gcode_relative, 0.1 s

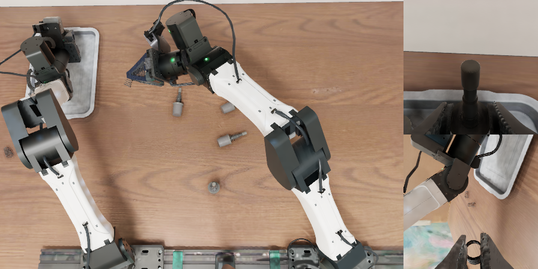R 421 221 172, -3 92 -39, 25 -37 -89, 14. L 619 458 58, 94 5 -33, 5 -100 -1, 26. Camera 28 39 888, 32 2 -95, 0 -100 -2

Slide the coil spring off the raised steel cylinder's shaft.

T1 G91 G1 X0.0 Y0.0 Z0.0 A0.0 B0.0 C0.0 S0.0
T2 G91 G1 X0.0 Y0.0 Z0.0 A0.0 B0.0 C0.0 S0.0
